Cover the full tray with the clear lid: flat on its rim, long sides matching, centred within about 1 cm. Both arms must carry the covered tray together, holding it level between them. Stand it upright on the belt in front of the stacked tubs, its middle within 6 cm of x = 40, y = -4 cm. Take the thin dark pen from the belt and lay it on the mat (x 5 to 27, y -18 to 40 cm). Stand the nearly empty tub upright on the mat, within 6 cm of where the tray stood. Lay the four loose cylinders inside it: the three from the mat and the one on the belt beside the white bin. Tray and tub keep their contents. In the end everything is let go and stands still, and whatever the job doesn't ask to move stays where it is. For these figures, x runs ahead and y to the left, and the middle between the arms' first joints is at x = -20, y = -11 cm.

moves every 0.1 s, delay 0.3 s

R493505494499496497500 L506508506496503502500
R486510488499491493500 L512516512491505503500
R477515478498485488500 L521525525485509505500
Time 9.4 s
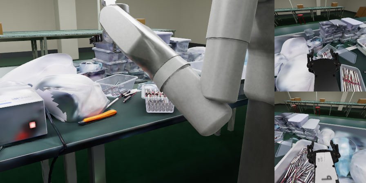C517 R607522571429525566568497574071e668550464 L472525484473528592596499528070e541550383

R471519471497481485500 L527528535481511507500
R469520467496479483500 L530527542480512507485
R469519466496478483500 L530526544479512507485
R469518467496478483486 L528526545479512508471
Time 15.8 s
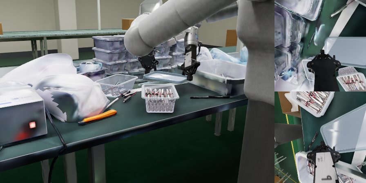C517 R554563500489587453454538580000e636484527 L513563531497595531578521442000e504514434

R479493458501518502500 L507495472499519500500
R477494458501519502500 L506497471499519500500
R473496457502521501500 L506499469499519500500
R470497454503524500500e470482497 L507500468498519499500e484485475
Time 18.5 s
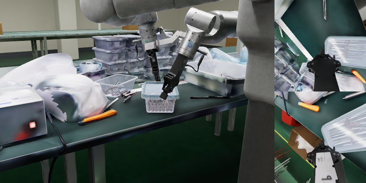C517 R522564441456588482537536586000e608509508 L522565494523595519498520402000e484495405

R504491498504496501500 L498497508501495497500
R507482497507493501500 L497494516502490495500
R515479512514488503500 L493498531503484491500
R522481528519484504500 L490504541503480487500e504507516
R527488541522484504500 L486508545503478486514e506510518
R527492543524485504500 L485508545503478487507
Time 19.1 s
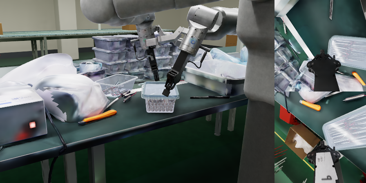C517 R525559441456589487527527592000e608505510 L521563501527593526513523404000e485496407

R526500539524489503500e513463516 L487507546504477486510
R524506534522492502500e506463510 L487507547504477486500
R517509525517495501500 L487508546503477486511
R512511516512498500500 L488508546503478486509
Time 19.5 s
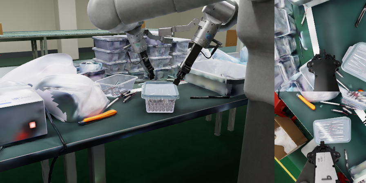C517 R535556457452587506507497600000e613494517 L515565520533585541547523415008e488501414

R507510507507500500500e491483496 L489507541503480487511
R505508502504500500500e489479495 L490507537503482488507
R502503503503499500500 L493505527502487491500e515516515
R501501501 L497504518501491494500e512513511
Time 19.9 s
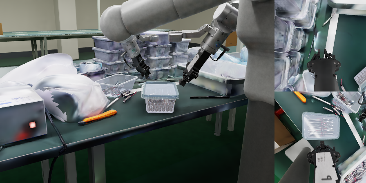C517 R540560465450584519504480598000e613486518 L509568538533576556575515435021e493507422

Re495487497 L499502511501494495500
Re494485496 L499502508501496497500
L500502504
L502501501
